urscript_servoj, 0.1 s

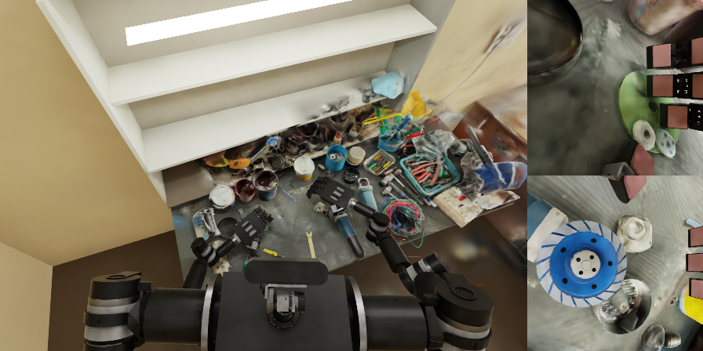R joints 138 -75 -136 -34 144 42 -120, 606 -230 87, -24 81 -54, 95 8 -29, 92, tips -31 89 164, 11 185 206, 6 210 182, 8 230 153. L joints 66 93 96 42 59 49 153, 504 100 10, -2 -80 -60, -100 6 -4, 41, tips -22 -99 155, -16 -141 155, -34 -160 131, -37 -177 104. Camera -111 25 1467, 55 4 -84, 3 -100 -2
servoj([2.4060, -1.3075, -2.3663, -0.5899, 2.5103, 0.7372, -2.0948]) # right
rq_move(55) # right
set_thumb([-0.031, 0.089, 0.164]) # right
set_index([0.011, 0.185, 0.206]) # right
set_middle([0.006, 0.210, 0.182]) # right
set_ring([0.008, 0.230, 0.153]) # right
servoj([1.1565, 1.6246, 1.6734, 0.7361, 1.0236, 0.8588, 2.6651]) # left
rq_move(169) # left
set_thumb([-0.022, -0.099, 0.155]) # left
set_index([-0.016, -0.141, 0.155]) # left
set_middle([-0.034, -0.160, 0.131]) # left
set_ring([-0.037, -0.177, 0.104]) # left

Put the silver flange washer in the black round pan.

set_thumb([-0.031, 0.089, 0.163]) # right
set_middle([0.005, 0.210, 0.182]) # right
set_ring([0.007, 0.230, 0.153]) # right
servoj([1.1507, 1.6249, 1.6723, 0.7283, 1.0228, 0.8605, 2.6659]) # left
rq_move(185) # left
set_index([-0.018, -0.135, 0.150]) # left
set_middle([-0.036, -0.153, 0.126]) # left
set_ring([-0.038, -0.170, 0.099]) # left
